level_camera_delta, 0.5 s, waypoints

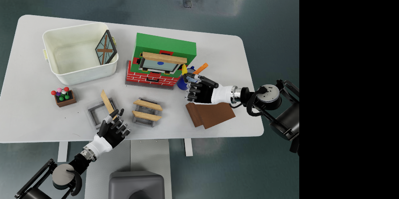R 232 520 270, -68 -11 73, -2 99 13, 17, tips -63 125 174, -72 165 191, -67 123 143, -86 121 132, -107 126 124. L 18 601 155, 23 -44 87, 48 83 29, 32, tips 31 112 191, 33 180 200, 40 128 150, 61 130 141, 82 136 135. Camera 748, 19 93 31, 98 -20 0

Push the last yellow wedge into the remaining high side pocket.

R501496503502500500483t500500500 L497513502479479466506t500501500i500500500
